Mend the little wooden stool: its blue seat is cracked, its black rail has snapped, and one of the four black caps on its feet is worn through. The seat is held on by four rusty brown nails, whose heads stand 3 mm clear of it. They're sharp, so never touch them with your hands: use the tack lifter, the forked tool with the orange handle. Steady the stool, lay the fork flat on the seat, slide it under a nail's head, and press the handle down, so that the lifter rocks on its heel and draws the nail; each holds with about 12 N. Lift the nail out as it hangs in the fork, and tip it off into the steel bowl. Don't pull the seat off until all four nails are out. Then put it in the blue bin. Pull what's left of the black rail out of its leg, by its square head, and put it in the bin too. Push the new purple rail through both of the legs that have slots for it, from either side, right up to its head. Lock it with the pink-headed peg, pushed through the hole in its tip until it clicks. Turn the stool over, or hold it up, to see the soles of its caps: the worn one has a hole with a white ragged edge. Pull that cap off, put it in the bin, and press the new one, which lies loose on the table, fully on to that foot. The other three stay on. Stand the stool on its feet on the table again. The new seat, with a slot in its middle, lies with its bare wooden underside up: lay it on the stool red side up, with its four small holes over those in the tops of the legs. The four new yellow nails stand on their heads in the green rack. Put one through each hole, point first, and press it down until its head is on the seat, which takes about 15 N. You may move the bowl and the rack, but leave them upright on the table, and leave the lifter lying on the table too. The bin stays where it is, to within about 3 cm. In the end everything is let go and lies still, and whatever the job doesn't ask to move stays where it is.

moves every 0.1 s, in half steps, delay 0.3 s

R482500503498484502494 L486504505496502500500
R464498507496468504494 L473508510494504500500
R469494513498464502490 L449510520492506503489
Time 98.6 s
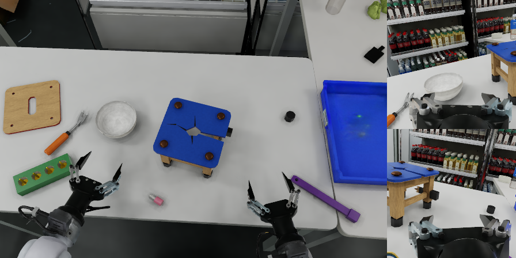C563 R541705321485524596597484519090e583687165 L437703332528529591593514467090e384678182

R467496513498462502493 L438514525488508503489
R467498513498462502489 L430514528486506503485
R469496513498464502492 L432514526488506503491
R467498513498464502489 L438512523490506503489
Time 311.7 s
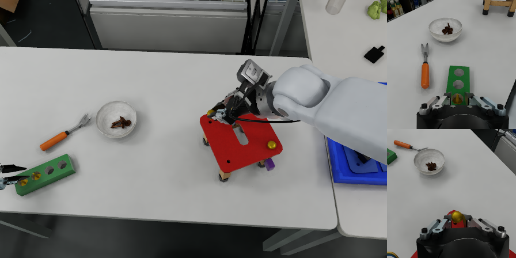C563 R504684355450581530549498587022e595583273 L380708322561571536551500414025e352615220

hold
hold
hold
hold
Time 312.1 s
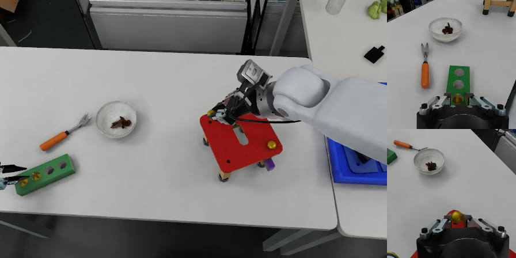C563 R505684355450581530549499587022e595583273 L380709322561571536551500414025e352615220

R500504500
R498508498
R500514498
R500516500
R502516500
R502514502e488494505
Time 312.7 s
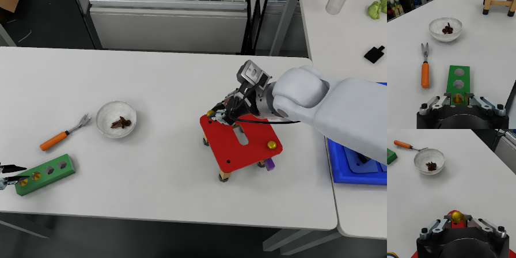C563 R504685354450581530549499587022e594583273 L380709322561571536551500414025e352615220

R502514502e488492505
R504514504
R502508504
R502504502
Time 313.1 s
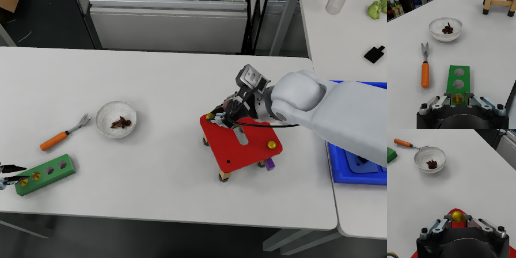C563 R504687354450581529549499587022e593583274 L380709322561571536551500414025e352615220

hold
hold
R502512502
R502522502
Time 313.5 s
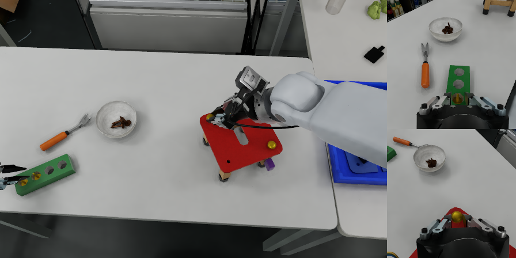C563 R504689354450581529549499587022e593583274 L380709322561571536551500414025e352615220

R504528498
R508526495
R509524493498502498490
R513532489496502496490
R513532489494500495490
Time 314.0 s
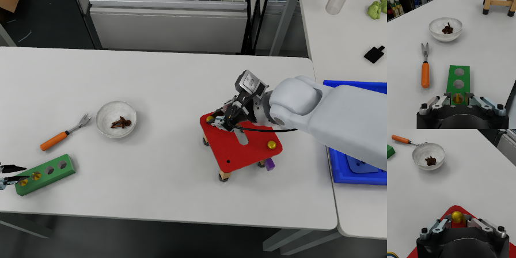C563 R504691354449581530549499587022e592585275 L380709322561571536551500414025e352615220

R513528489496500494490
R508514495498500496514
R502500500500500500508
R502500500500500500507
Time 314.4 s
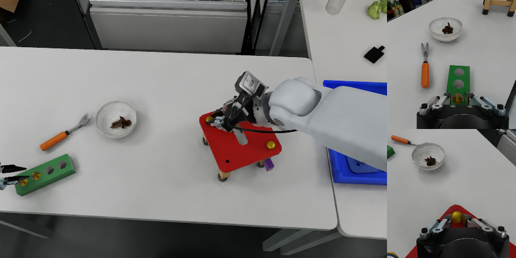C563 R504692354449581530550499587022e592585275 L380709322561571536551500414025e352615220

R500496500
R502480498500500500496 L504514504
R504462496500502502495 L511528507
R502470500500502502481 L517534509
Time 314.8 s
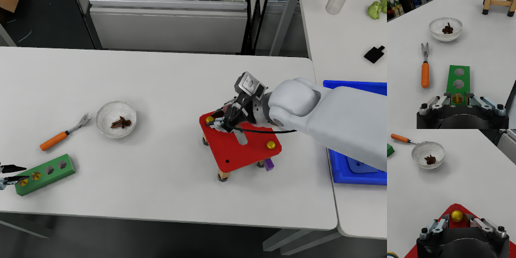C563 R504693354450581530549499587030e592585275 L380709322561571536551500414025e352616220

R500490502500500500483 L515532509
R498504500500500500487 L509516507502500498474
R498510500 L504504504502500498474
R502516496 L500498502500500500484
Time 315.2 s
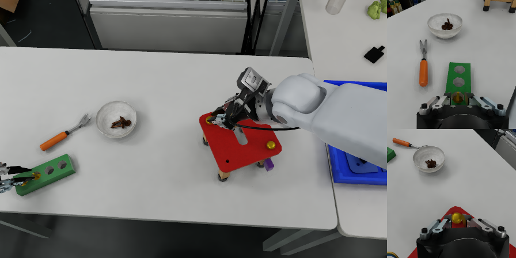C563 R504688354449581530550499587016e593583274 L382714323561571536551500414025e353619221

R505520494498500498500 L502500502500500500495
R509526491 L502478502500500500495
R515536487494500497500 L504456502500500500495
R519542482492500495500 L518436505497498492495
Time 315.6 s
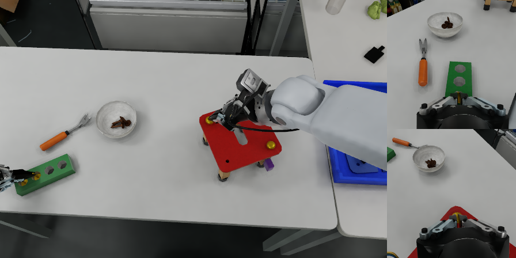C563 R504689354449580531550499587005e593584274 L382716324561570537551500414005e353621221

R520546480491500493500 L537432507495496484495
R520544478493500493500 L529458506497498488495
R520542478493500493500 L539470509493494483495
R520542478491500493500 L559472511488490471495
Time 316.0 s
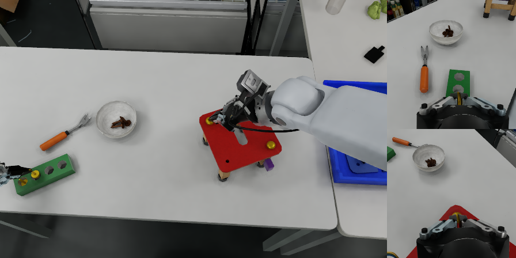C563 R504691354449580530550499587005e593584274 L384707324563569536553497415005e352617220

R520542478491500493500 L549478508492496481495
R520542478491502493500 L547480506492494481495
R520542478493502493500 L559470513490490471495
R520542478493500493500e490498505 L549482506490494479495
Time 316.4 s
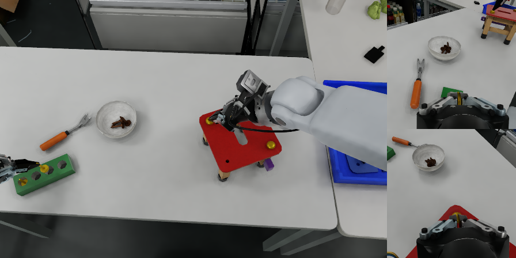C563 R504691354449580530550499587005e593584275 L392701325570562536556484418005e352618220

R515530483494500495500e490496505 L549480506490494479495
R509520487496500496500 L559470511488490473495
R509520487 L549482506492496481495
R505510492 L549482506492496481495
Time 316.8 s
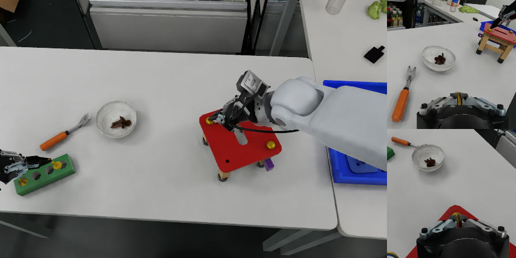C563 R504691354449580531550499587005e593584275 L401696327577553536557469424005e353620221

R500500498498500500500 L559472511488490471495
L548480504492494479495
R500484498 L548484502490494481495
R500466498 L559474509488490473495
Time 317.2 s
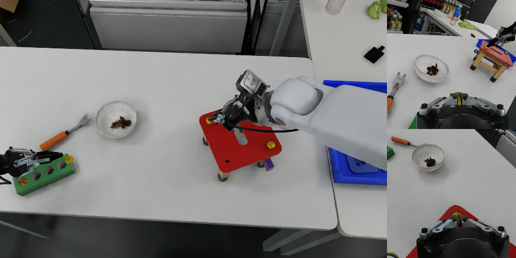C563 R504691354449581530550499587005e592583275 L411691330583542538555455430005e353622222

R500470500 L550482502490496479495
R492478495495506514500 L550484500490496479495
R483486485490512527500 L559472509488490473495
R481488486489516533506 L571474504485492469495
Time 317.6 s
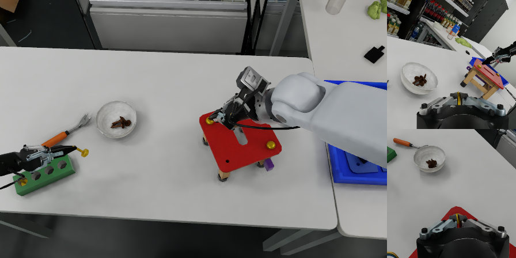C563 R504687354449581530550499587005e593582274 L421687332586530541551441437005e353624222

R478490482487514533506 L569474504488494471495
R481488484487514533507 L563476505488492473495
R479488484489514533500e543550486 L560476503488492473495
R478488482489514533505e543554486 L556478503490494475495
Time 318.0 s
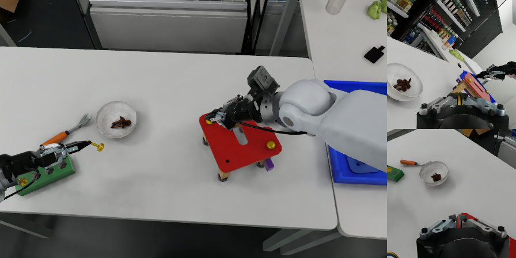C563 R500684352438572530556515582008e599586271 L431681334588517545542427446005e353628223

R478490480487514533500 L554478504490494477495
R478488482487514533505 L550478504490494477495
R479490484486514531500 L550478502492494479495e508536497
R478490482486514531505 L544480502492494481495e508538497
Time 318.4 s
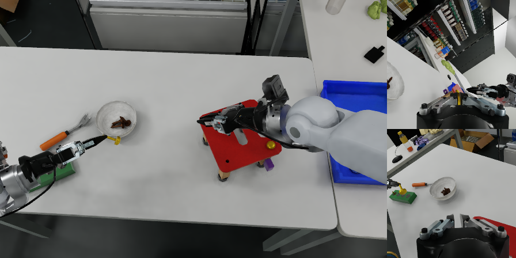C563 R496681348425558531558535574014e606595269 L442677336587505550531417455005e354632224

R478488482489514533500e525554486 L543474505492494479495
R480490482489514533505e525556486 L541476505492496481495
R480490482487514533500 L540478503495496482495
R478488482487514533505 L534480503495496484495
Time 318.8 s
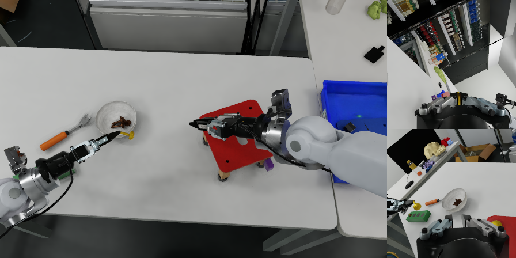C563 R492678345417543535554555564019e611603267 L451673337584496554521410462005e355639224

R480488482487514533500 L534480501495496484495
R480490480487514533505 L532482503495496484495
R480490482486514531500 L534482501495496484495
R480490482486514531505 L530482504495496486495
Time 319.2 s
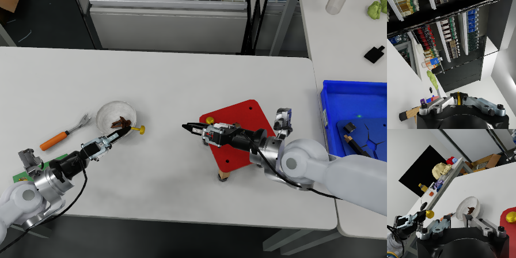C563 R488676343413527540547570554024e614612265 L457670338581490557512407467005e357643225

R480488482487514533500e503564492 L528484502495498486495
R480490480487514533505e499568490 L526484502497496488495
R483488483488514531500 L524484502497496488495
R487494489493506519500 L518488499497500492495
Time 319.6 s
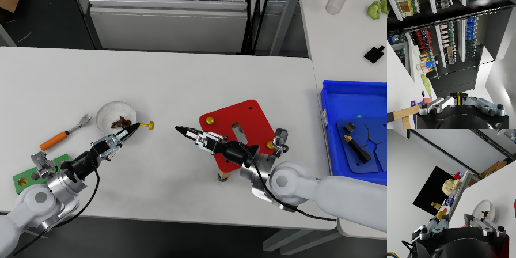C563 R483673339413509549532585541030e614622265 L463668340578485561503404472005e359649226

R485494489493504517500 L508494497
R490490495493508519500 L504496498
R487494487493508519500 L504496498
R491496493495504510500 L502496500
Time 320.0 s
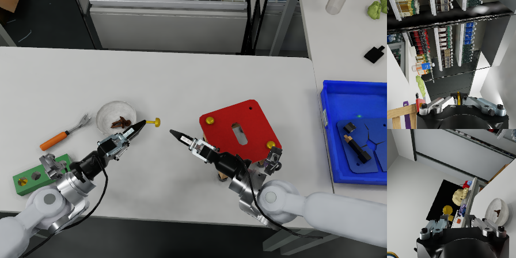C563 R481671337417497555519593533033e614632264 L466666340575482563499404474005e360653226

R491496493495504510505 L502496500
R492490495495506516505
R487494487493506519500e491550489
R491496493495504510500e497540486
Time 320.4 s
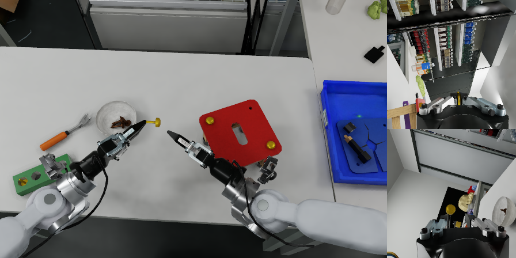C563 R479670335420491559510595528034e612638264 L466666340575481563498404474005e360653226

R496498498
R500496502
hold
hold
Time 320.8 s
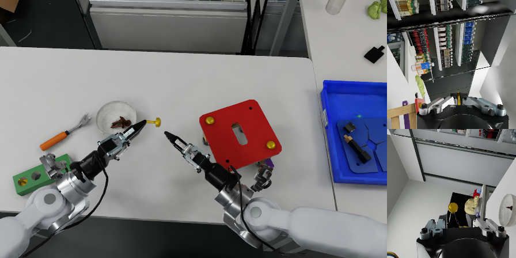C563 R477669334423486563503597524038e611644262 L466665340575481563498404474005e360653226

R495496506
R491494515500498502500
R480488526500496504500
R477484536502496506500
R476484530e481522510
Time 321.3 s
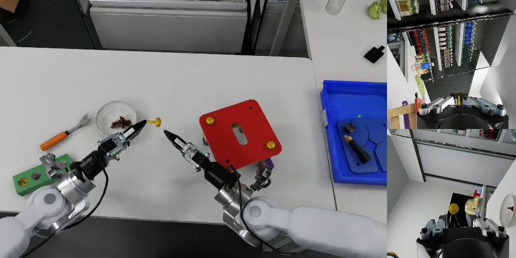C563 R477669334423486563503597524038e610645262 L466665340575481563498404474005e360653226

R482492524e484524503
R489498511498502500463
R496498504500500500463
R500498502500500500474
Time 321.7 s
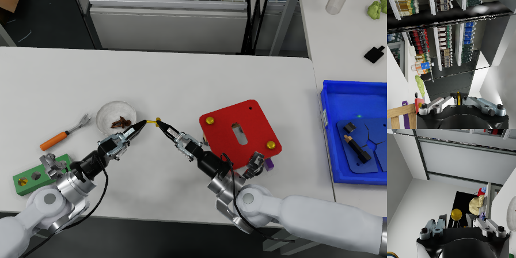C563 R472666340422483560499597525038e607647265 L466665340575481563498404474005e360653226

R500500500500500500479
R500500500500500500479 L500500500500500500521
R500500500500500500479e500508494 L500500500500500500521
Re502508494 L500500500500500500517
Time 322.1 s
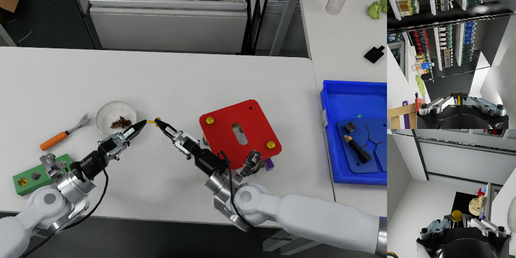C563 R471666341422484561499597525022e606648265 L466665340575481563498404474005e360653226

L500500500500500500505
hold
hold
hold
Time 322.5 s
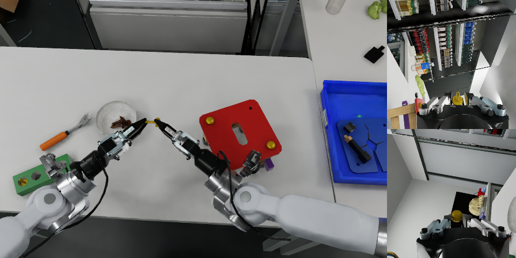C563 R471666341422484561499597525022e606649265 L466665340575481563498404474025e360652226

L489504491
L480506482
R500482500505494488490 L456516477503504510500
R502462500512488473490 L442522475507506517500
R504462502511492483490 L455520490505502514500
R504470498509492483490 L457524491505506518500
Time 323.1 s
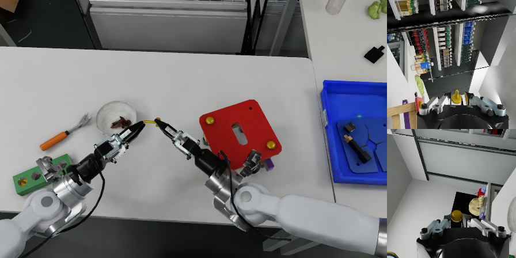C563 R471666341421485560501597525022e606648265 L464666337576481562498404473025e359649225

R501476492510488475490 L443526489510512525500
R506468502510492481490e518466495 L446524498508506521500
R510480497509492481490e517472491 L446522498510506521500
R515488493510488475490 L441524487512512525500
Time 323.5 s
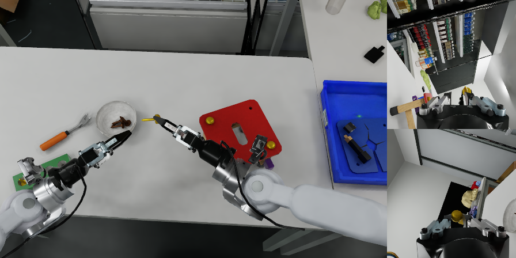C563 R471661340416493554512594531022e610640265 L457668334580485557505405468025e356641223

R514484497511492483490 L446522498508506519500
R518498495509492481490 L446522496508506519500
R525514486510488473490 L439524489512512527500
R524504498509494481490 L446520498510506521500
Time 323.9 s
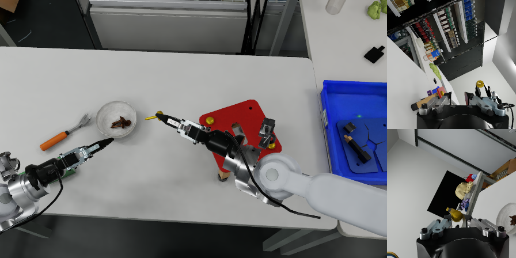C563 R473657340412503547524589539022e614631264 L446673331586495550518410460025e354633222

R524510494509492481490 L446518498510506519500
R529522486510488473490 L439526489512512525500
R528512496509494481490 L446518498508506521500
R526510494509492481490e513490485 L446516498508506521500
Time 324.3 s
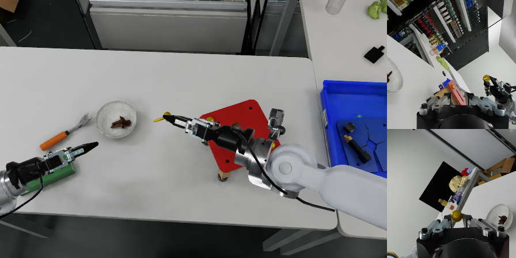C563 R478658338410514542535581547022e617625261 L435677329590505544528417451025e353628222

R531520485510486475490e514486481 L439522489512510525500
R526506498509492483490 L446516498510506519500
R526508498509494481490 L446518496510506519500
R531522487510490473490 L437522489512510525500
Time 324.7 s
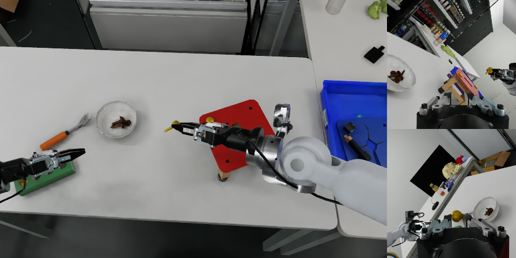C563 R483662335411527536544571556022e620621258 L425681327591517537537426443025e353626222

R526510494509492481490 L448516496510506519500
R525512492509490481490 L448514498510506519500
R535522487512488473490 L439522491512512525500
R526510496509494483490 L452512498509506517500
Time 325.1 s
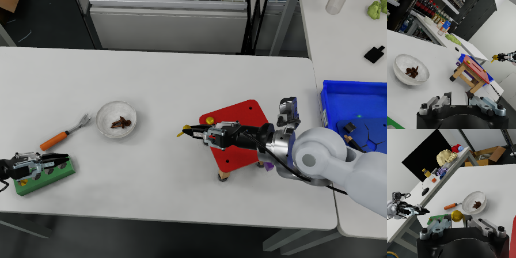C563 R489665334413538532550560563022e622617255 L415685325590528533543437436025e353624222

R523510492507492483490 L454510500509504515500
R533522487510488473490 L445522490510508523500
R539518489514488469490 L433520493512508527500
R535516487512488471490 L437516493514508525500
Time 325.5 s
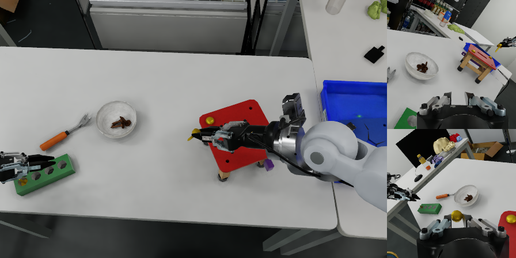C563 R494667333417547530553549569022e623614253 L406688323588536530546446429025e353624222

R533516485510490473490 L441518493512506523500
R533516487510490473490e496452496 L443518491512504521500
R531518487510490475490e492446499 L447518490512504521500
R529516488510490475490 L449522488510504521500
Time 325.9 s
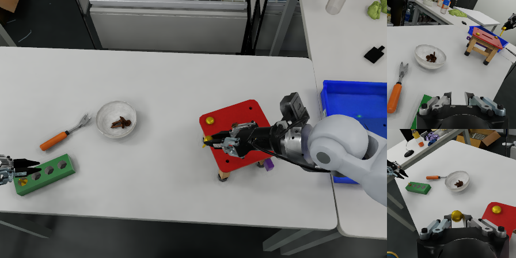C563 R502672330427563528555529578022e624608252 L394693321582550528549462421025e353621221

R527518488508492477490 L453520490510502519500
R523514488508492477490 L453520490508502519500
R521516488508492479490e484446501 L457518487507502517500
R519512490509492481490e480438504 L459516489509502517500e502462502
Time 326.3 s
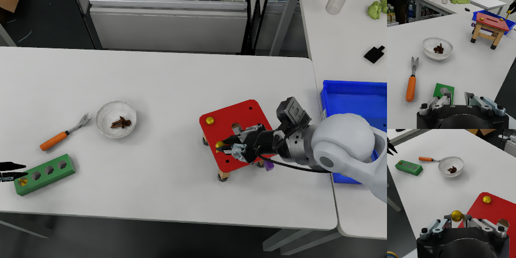C563 R509676328437572528554515582022e623601251 L386696319576558529550475417025e352617220

R519518492505494484490 L461516489507502515500e502462504
R512520495503496490490 L465514491507502515500
R506524496 L467514493507500513500
R500526496e481468512 L471514490505502512500
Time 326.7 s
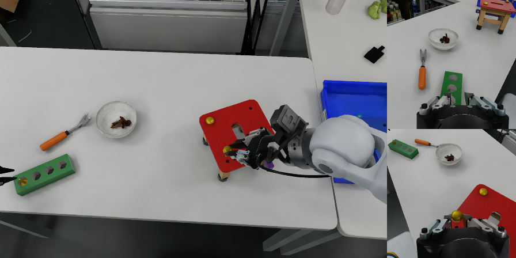C563 R514679326447579530551501586022e621593251 L377700318568565533552489415025e353611220

R498518496e475456512 L479520492503502510500
R504508500 L484520497503500508500
L492520497
L498518498
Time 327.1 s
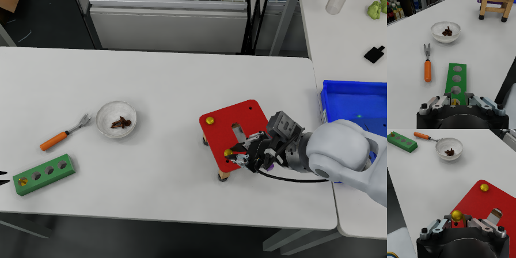C563 R515683325449581530550499587022e619590252 L371702317563569536551498414025e353607221

Re480466504 L500518500
Re476458504 L500514502
R504500500 L500514504
L500516502
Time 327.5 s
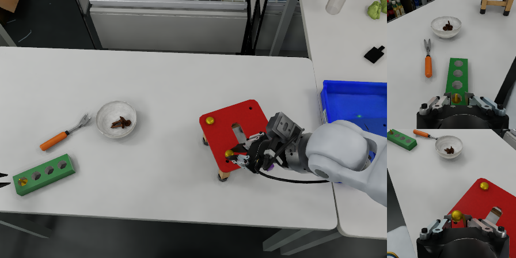C563 R515683325449581530550499587022e617586252 L370706316562570536551500414025e353608221

L500510502
Re482472503 L498504500
Re482474503 L496502500
L496502500
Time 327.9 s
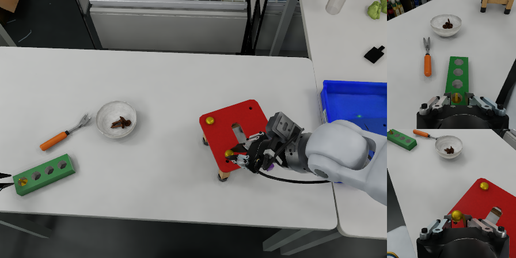C563 R515683326450581530550499587022e615582253 L371708317562570536551500414025e353610221

hold
hold
hold
hold
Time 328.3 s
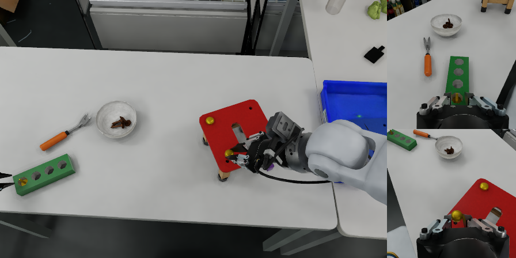C563 R515683326450581530550499587022e614580253 L371709317561570536551500414025e353611221

hold
hold
hold
R500506500
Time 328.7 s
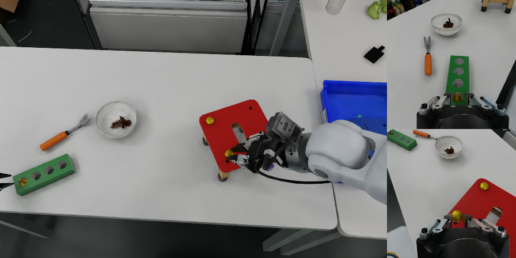C563 R515683325450581530550499587022e613580253 L371709317561570536551500414025e353611221

R500512500
R500516500
R502516500
R502514502e489490507
R502516502e487490509
